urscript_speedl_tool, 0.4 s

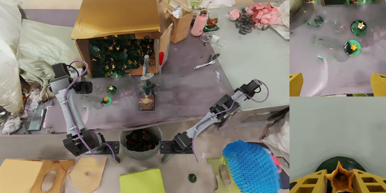R 795 975 609, 69 54 48, 57 0 -82, 25. L -336 717 458, -1 85 52, 100 0 2, 75. Camera 1002, 1 87 49, 100 -1 0

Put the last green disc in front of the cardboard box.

speedl(in_tool([-0.007, -0.036, -0.138, 0.11, -0.02, -0.08]), a=5) # right
rq_move(255) # right
speedl(in_tool([0.000, 0.000, 0.000, 0.00, 0.00, 0.00]), a=5) # left
rq_move(49) # left
